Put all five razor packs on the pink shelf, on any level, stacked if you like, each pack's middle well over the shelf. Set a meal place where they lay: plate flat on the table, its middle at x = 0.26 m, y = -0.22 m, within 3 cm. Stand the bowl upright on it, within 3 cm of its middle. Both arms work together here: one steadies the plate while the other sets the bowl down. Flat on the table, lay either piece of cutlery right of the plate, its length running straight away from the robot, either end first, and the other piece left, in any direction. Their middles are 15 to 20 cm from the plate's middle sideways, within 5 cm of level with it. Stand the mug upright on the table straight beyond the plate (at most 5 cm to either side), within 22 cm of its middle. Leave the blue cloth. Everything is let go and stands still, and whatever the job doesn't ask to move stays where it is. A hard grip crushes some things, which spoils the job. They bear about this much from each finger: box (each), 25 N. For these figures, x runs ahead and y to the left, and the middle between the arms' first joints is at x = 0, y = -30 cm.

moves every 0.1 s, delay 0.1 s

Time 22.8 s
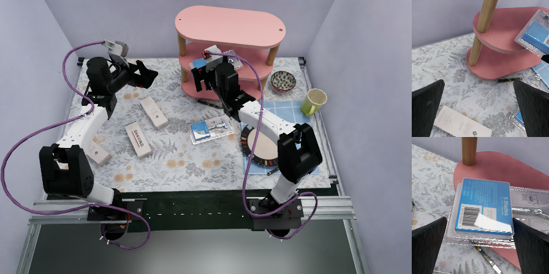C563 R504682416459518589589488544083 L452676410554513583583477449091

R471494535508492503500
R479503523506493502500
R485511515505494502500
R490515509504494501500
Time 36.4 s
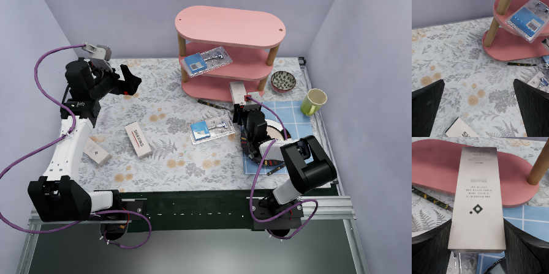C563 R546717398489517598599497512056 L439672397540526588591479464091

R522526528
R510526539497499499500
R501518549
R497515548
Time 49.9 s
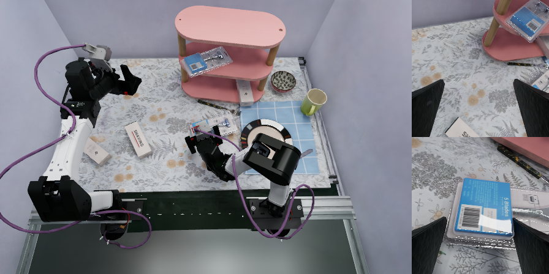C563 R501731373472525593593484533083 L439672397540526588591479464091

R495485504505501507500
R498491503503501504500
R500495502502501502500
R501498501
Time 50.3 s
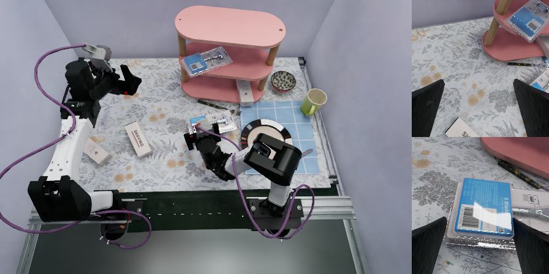C563 R500727375471519594594489532083 L439672397540526588591479464091

hold
hold
R501503499
R500503499
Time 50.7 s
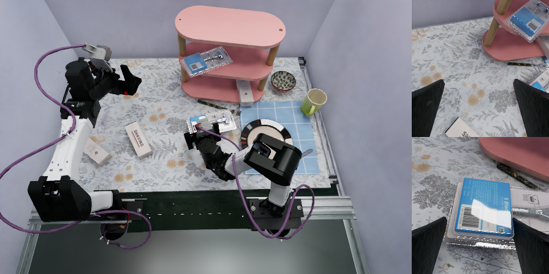C563 R500726375471517594595489531083 L439672397540526588591479464091

R500503499
R501503499
R501503500
R501503500
R501503499
R500503499
R500503499
R501503500
R501503500
R501503500
R503497497498499497500
R506492495497498496500
R511474494497497495500
R513457493499496496500
R518440492499495496500
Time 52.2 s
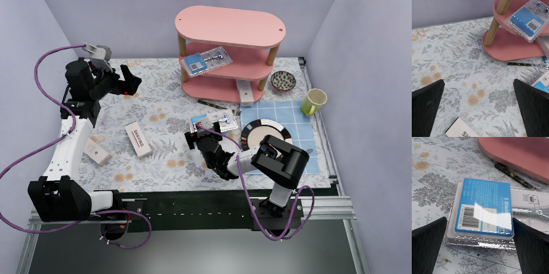C563 R501721374471519594594487532083 L439672397540526588591479464091

R521432492499495495500
R521427493499495494500
R520426492498494495500
R519430493497493494500
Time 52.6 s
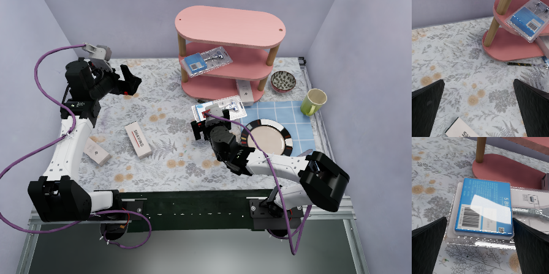C563 R507694372468513594594489533083 L439672397540526588591479464091

R519435494496493493500
R516435497496492493500
R513434500496492493500
R509434507497491494500
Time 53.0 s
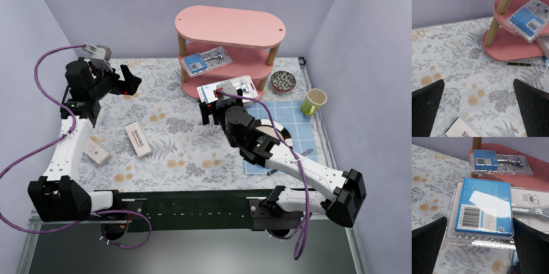C563 R513667373465511593593489536083 L439672397540526588591479464091

R506435513498491496500
R499449523499491496500
R492464529498491496500
R483480535499490496500
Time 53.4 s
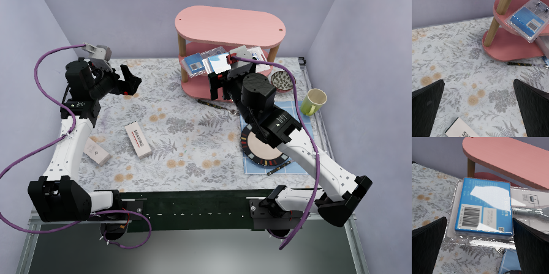C563 R517641379463507593592489538083 L439672397540526588591479464091

R478487539500490498500
R473494548501490499500
R470496557502491500500
R468497564503491501500
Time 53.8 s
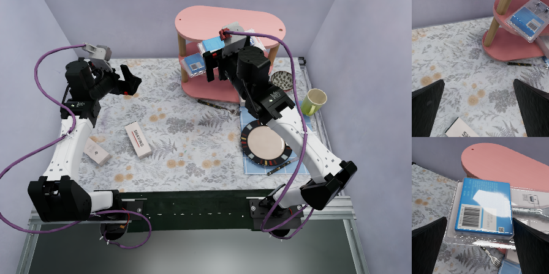C563 R513638393459510591590487542083 L439672397540526588591479464091

R467495567505492502500
R467494563506493503500
R468491559507494504500
R472490547507495504500
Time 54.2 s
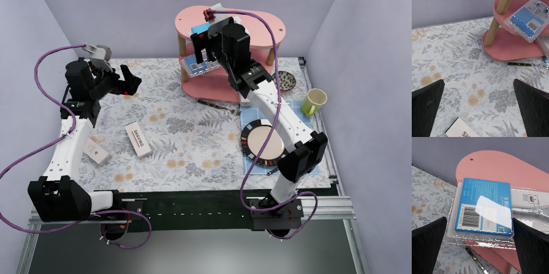C563 R503643414456513589588487545083 L439672397540526588591479464091

R476489539507495504500
R484497525506496503500
R490504515505497503500
R496506507504497503500
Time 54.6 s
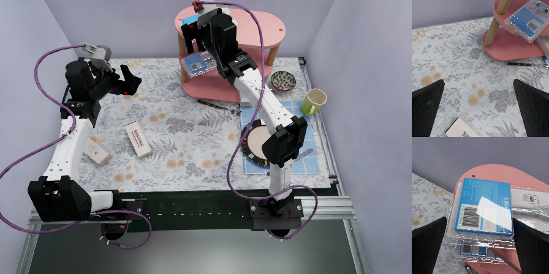C563 R496646425454511588587487547083 L439672397540526588591479464091

R497507504504498502500
R499502501502498503500
R500503499500499502500
R501504497498499502500
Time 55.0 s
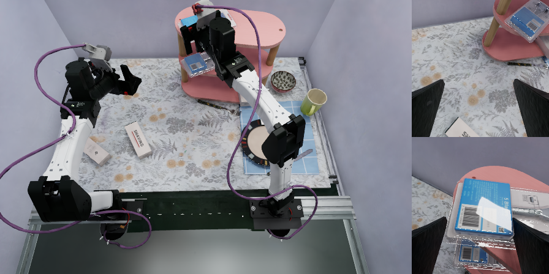C563 R495648427454508588587487547083 L439672397540526588591479464091

R501505497497500502500
R501505497497500502500
R501505497497500502500
R501505497497499502500
R501505497497499501500
R501505497497499501500
R501505497497499501500
R501505497497499501500
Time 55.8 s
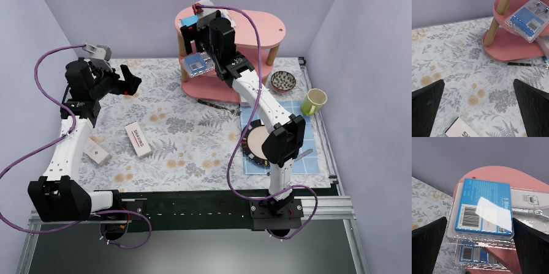C563 R495648427454507588588488547083 L439672397540526588591479464091

R501505498
R500505499
R500506500
R500505500
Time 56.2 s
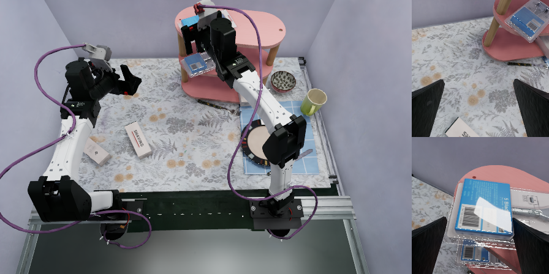C563 R496647426454508588588489547083 L439672397540526588591479464091

R500505500
R500505500
R500505500
R500505500
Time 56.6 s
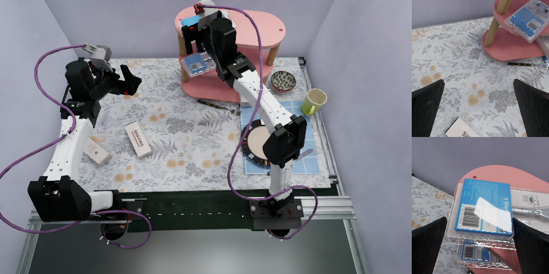C563 R496647426453508588587489547083 L439672397540526588591479464091

R500505500
R500505500
R500505500
R500505500
R500505500
R500504500
R500504500
R500504500
R500504500
R500504500
R500504500499501499514
R500503500499501499509
R500503500499500500507
R498496501
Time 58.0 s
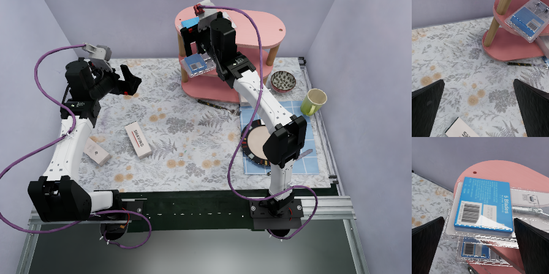C563 R496649426453510588587489548090 L439672397540526588591479464091

R499492501500500500500
R501487501499500498500
R502474501500500499500
R502461503503500501500
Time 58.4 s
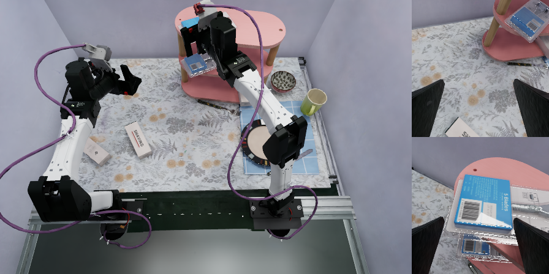C563 R497649425454514587587489548090 L439672397540526588591479464091

R506459497506500503500
R510462490508500503500
R515467480509500504500
R518461470511500505500
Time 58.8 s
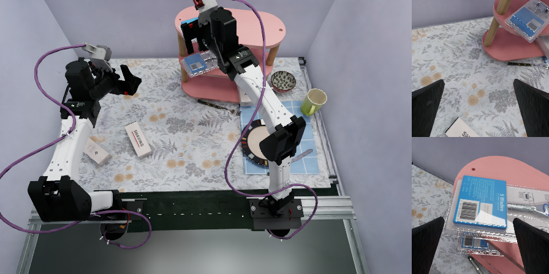C563 R498648424455520587587490548090 L439672397540526588591479464091

R514456468513501507500
R507458472514502508500
R492471478514503510495
R480484482513503511495
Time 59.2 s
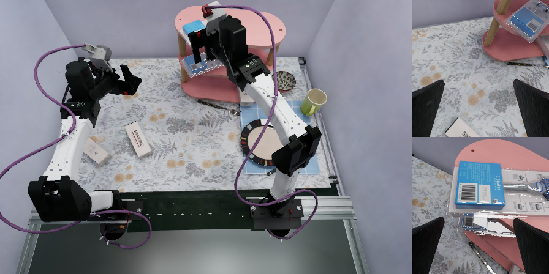C563 R504648414456521587588490547090 L439672397540526588591479464091

R467497479512502511500
R463500477512503512500
R460503472513503513500
R459502470513504514500
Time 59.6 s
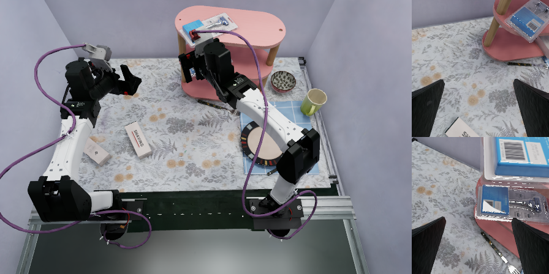C563 R494664405455527585587491548086 L439672397540526588591479464091

R457504470513504515500
R455506472513505515500
R454509473512505516500
R453513474511506516500
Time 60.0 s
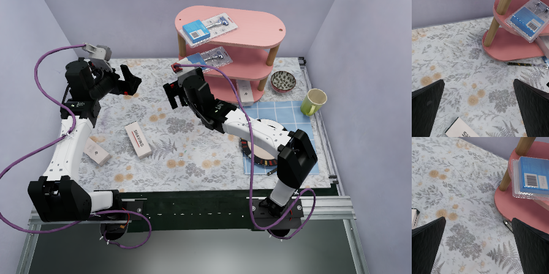C563 R481681391455528585586491549086 L439672397540526588591479464091

R451521475509506515500
R451529475508506514500
R451531474507505514500
R451530473506505514500
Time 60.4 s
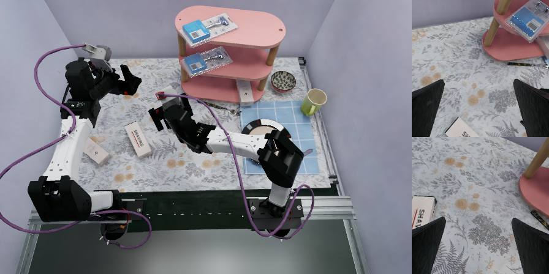C563 R468699378455527585587491549086 L439672397540526588591479464091

R448526473506505515500
R446525472506504515500
R447522474506503514500
R447516476505503515500
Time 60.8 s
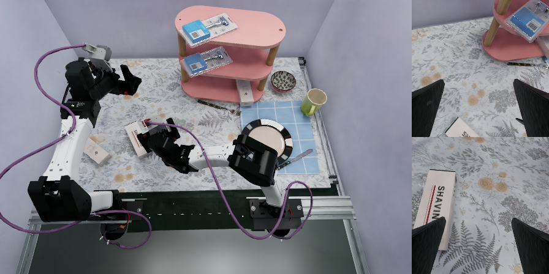C563 R456720366455529584586489549086 L439672397540526588591479464091

R453502483506503516500
R458494488506503516500
R468486494505503516500
R473488496504502513500
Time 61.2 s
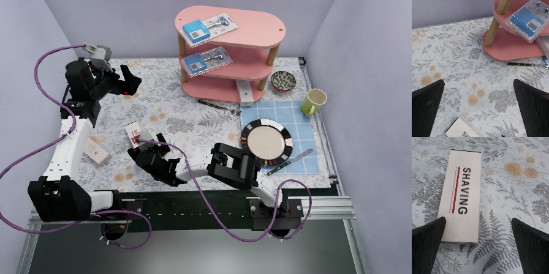C563 R446730359455527585587491548086 L439672397540526588591479464091

R479487497503501511500
R481486498503500510500
R483486498503499509500
R483486499503499509500
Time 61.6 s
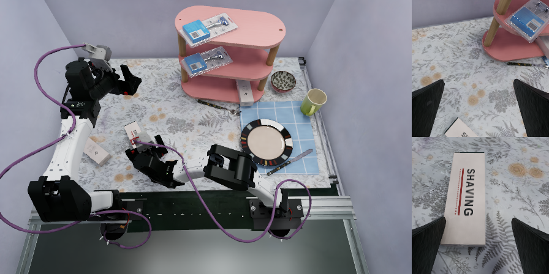C563 R445730359456526586588493547086 L439672397540526588591479464091

R483486499504499509500
R483486498504499509500
R485486499503499508500
R489483500503500507500
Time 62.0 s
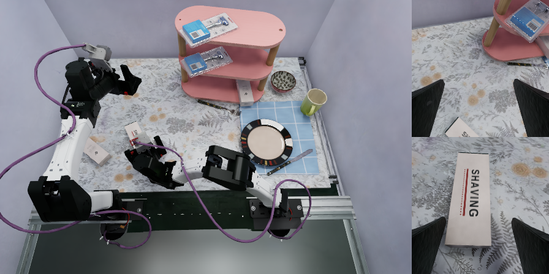C563 R443731358455525586588495548086 L439672397540526588591479464091

R492481503503501507500
R496484504502501505500
R500491503502501503500
R502496502
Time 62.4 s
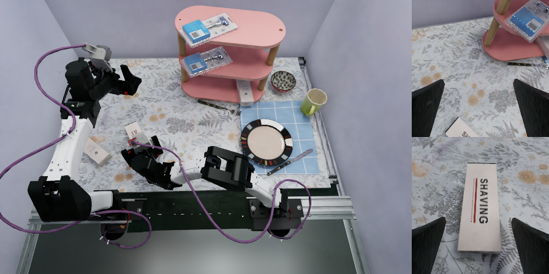C563 R440728358453520586588499548086 L439672397540526588591479464091

R503498502
R503500501
R503501500
R502502499
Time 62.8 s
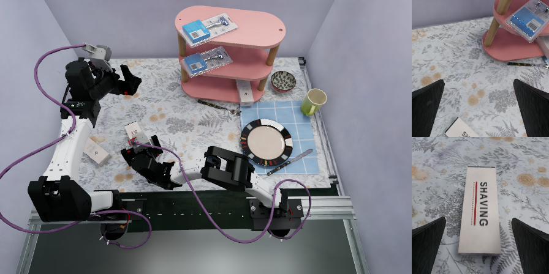C563 R440727358453519586588500548086 L439672397540526588591479464091

R502502500
R502502500
R502502500
R502502499
R502502499
R502502499
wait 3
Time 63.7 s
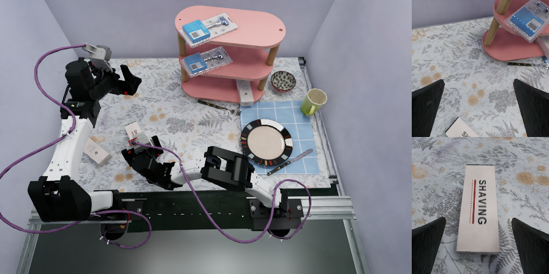C563 R440727358454519586588499548086 L439672397540526588591479464091

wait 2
R498504501
R497510501500501502500
R497519501
R497528501499501501500
R499533501
R500534501
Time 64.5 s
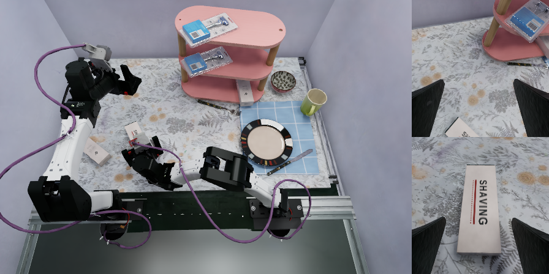C563 R440729358454519587588500547086 L439672397540526588591479464091

R499524501499500500500
R499516501
R499513501
R499513500
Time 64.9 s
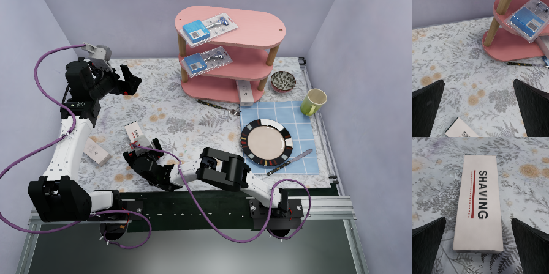C563 R440733358454519587588499547086 L439672397540526588591479464091

R499514500
R499514499
R499514499
R499510499
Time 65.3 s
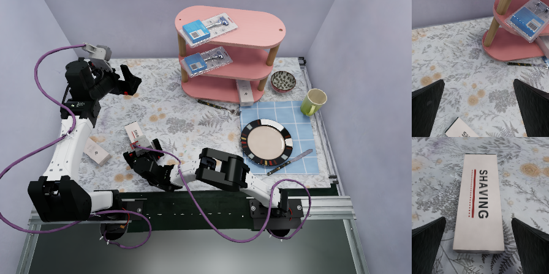C563 R440735358454519587588499547086 L439672397540526588591479464091

R499505500500500500495
R499499500500500500495
R499498500500500500490
R499498500500500500490
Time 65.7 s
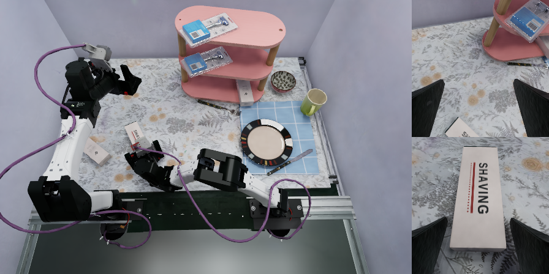C563 R440737358454520586588499547081 L439672397540526588591479464091

R499498500500500500490
R499498500500500500490
R499498500500500500490
R499498500500500500490
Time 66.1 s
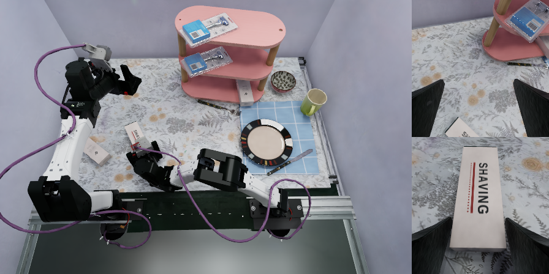C563 R440737358454520586588499547067 L439672397540526588591479464091

R499498500500500500490
R499498500500500500490
R499498501500500500490
R499498500500500500491
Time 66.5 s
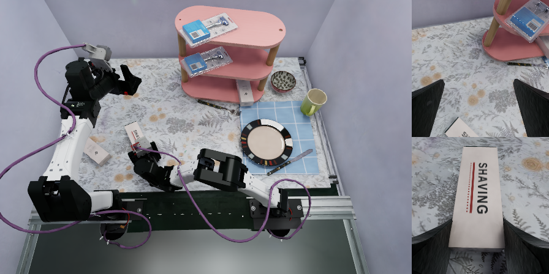C563 R440737358454520587588499547056 L439672397540526588591479464091

R499498500500500500495
R499498500500500500495
R500492501500500500495
R500487500500500499505
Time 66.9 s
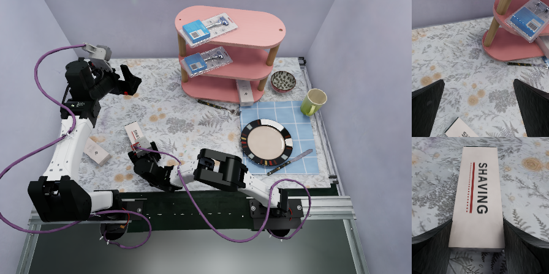C563 R440737358454520587588499547056 L439672397540526588591479464091

R500475500
R500464500
R500458500
R498453500501499503500
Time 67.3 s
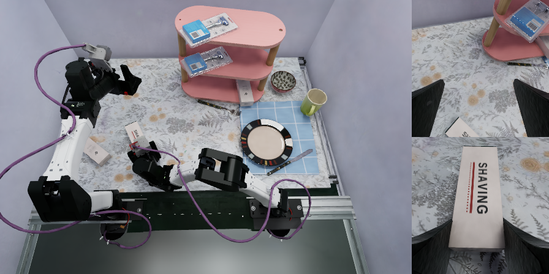C563 R441736358455523586588496547056 L439672397540526588591479464091

R496457500502499505500
R496465500502499506500
R496472500501499505500
R496476500501500505500
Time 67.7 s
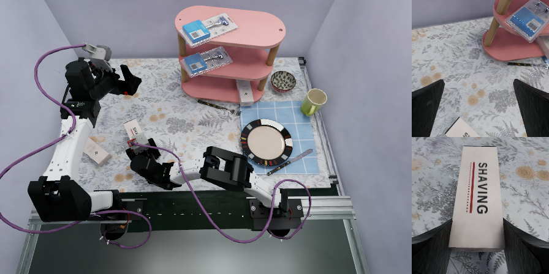C563 R441730358455523586588495547056 L439672397540526588591479464091

R496475500501500505500
R495473500502500506500
R496474501502500506500
R497479501502500506500
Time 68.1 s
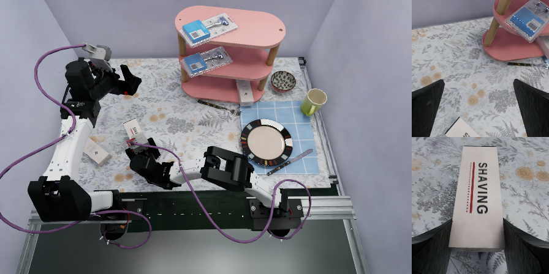C563 R441729358455523586588495547056 L439672397540526588591479464091

R498488501501500504500
R499497500
R499502500
R499503500
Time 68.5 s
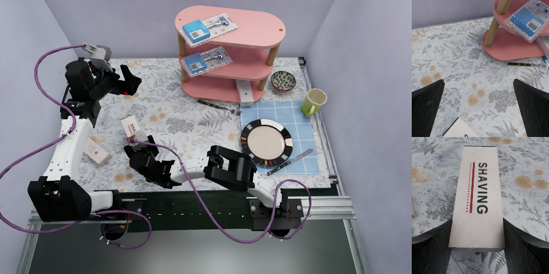C563 R440724358454520586588499547056 L439672397540526588591479464091

R500503501
R500503501
R500504500
R500505499
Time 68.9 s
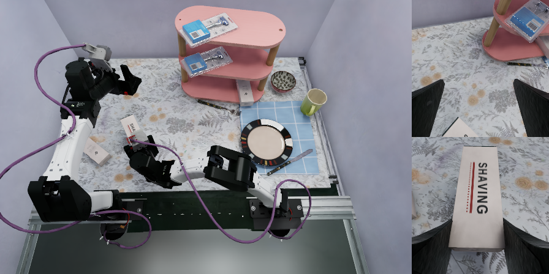C563 R440723358454520586588500547056 L439672397540526588591479464091

R500505499
R501505500
R501505501
R501504500
R501504500
R500504500
R501504500
R500504500
R500504500
R500504500
R500504500
R509502500
R518500501499500497500
R533491503499501497500
R545478505499501497500
R556456508500501499500
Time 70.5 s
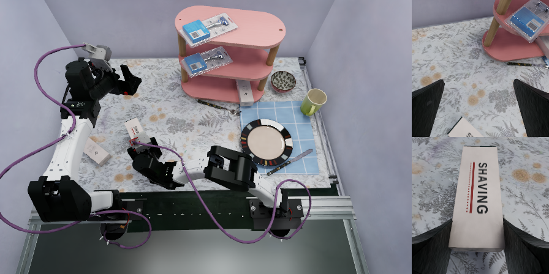C563 R444727357455523586588496548056 L439672397540526588591479464091

R562441509
R568440508502501500500
R572449506501501497500
R573459506500501494500
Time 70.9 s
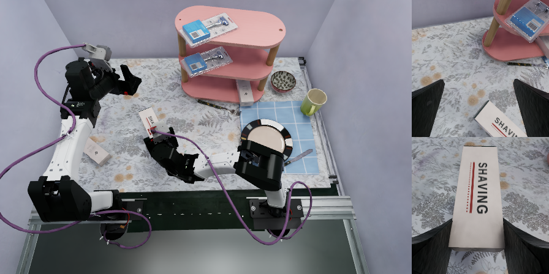C563 R462710360456520587589498545056 L439672397540526588591479464091

R575466507499500493500
R575470508498500493500
R575473508498500493500
R574476508498499494500
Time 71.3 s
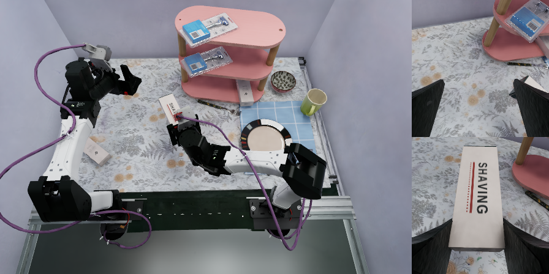C563 R484694365459519589590498543056 L439672397540526588591479464091

R573481508497498493500
R572485510497497493500
R570488512497497494500
R568492516497496494500
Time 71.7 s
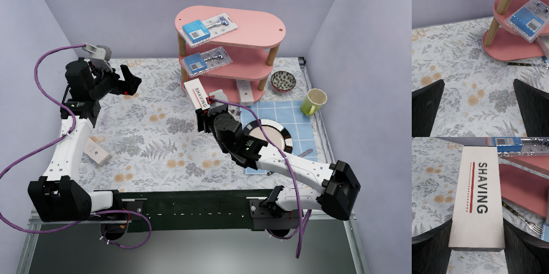C563 R507680371462516591592499539056 L439672397540526588591479464091

R566496519498496495500
R563503525498495495500
R559507529499494496500
R556510533499494496500
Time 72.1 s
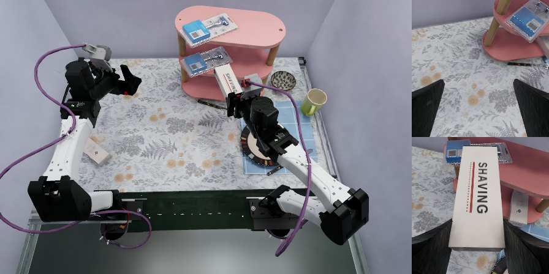C563 R533674382469515594595498532056 L439672397540526588591479464091

R554511535500494497500
R543510539501494498500
R535502541504494499500
R517493544506494499500
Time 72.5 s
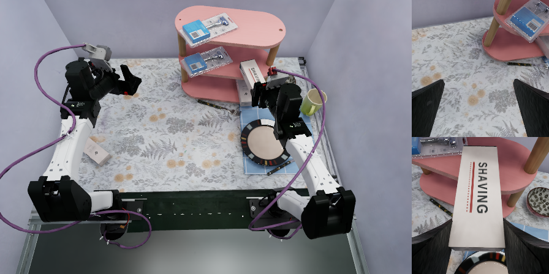C563 R556681394475522594596497526056 L439672397540526588591479464091

R507486547509494500500
R494484551509495500500
R488488553508496501500
R485489548508497501500
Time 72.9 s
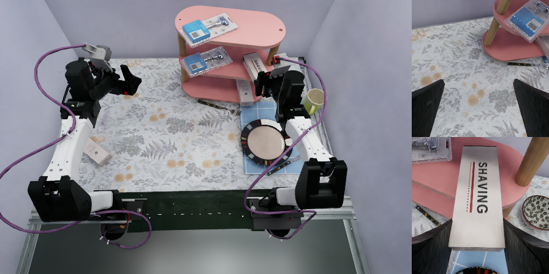C563 R559685409473523593596498528056 L439672397540526588591479464091

R485489541508498501500
R487495525507498501500
R492501515505499501500
R497503507505500501500
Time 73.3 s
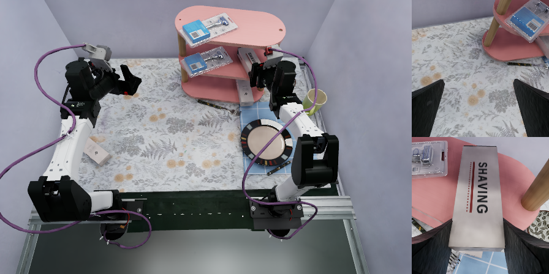C563 R555688421470522593595497531056 L439672397540526588591479464091

R499505503504500501500
R499504501502501501500
R500505499
R500504498500502502500
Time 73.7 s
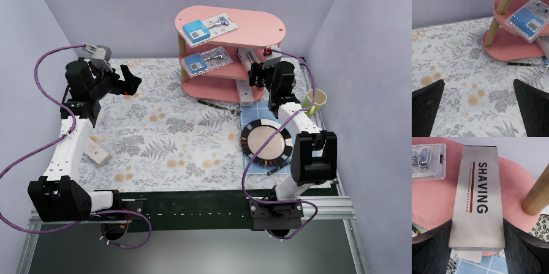C563 R555688422471520594595497530056 L439672397540526588591479464091

R500503498
R500503498
R499503498
R499503497
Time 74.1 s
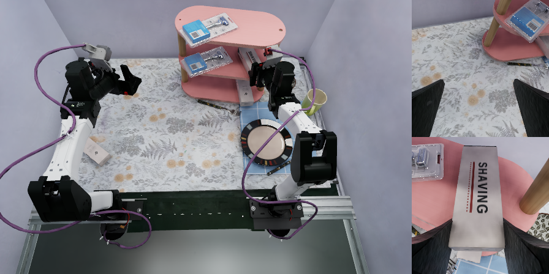C563 R556689423472520594596497529056 L439672397540526588591479464091

R499503497
R499502498
R499501498
R499501498
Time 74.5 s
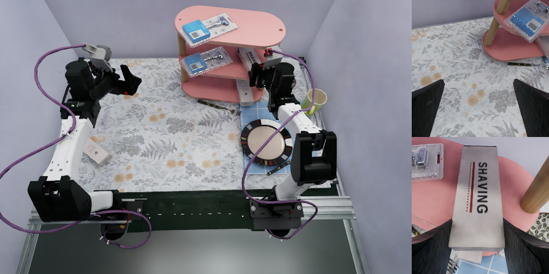C563 R556689422472519594596498529056 L439672397540526588591479464091

R499501498
R499501498
R499501498
R499501498
